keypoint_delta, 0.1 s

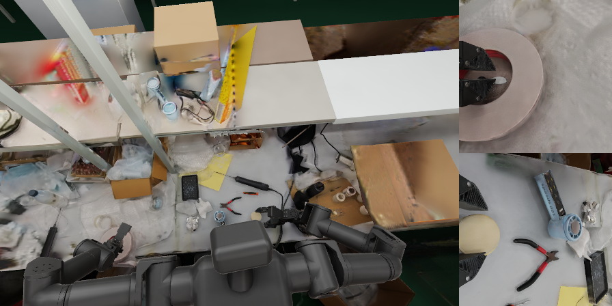R 119 1246 202, -70 71 6, 9 1 100, 54. L -599 1249 74, -37 90 22, 83 43 -36, 13. Camera 1289, -2 91 42, 100 2 0

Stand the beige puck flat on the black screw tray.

R488437505500499511498499490 L500485500503502498496499501
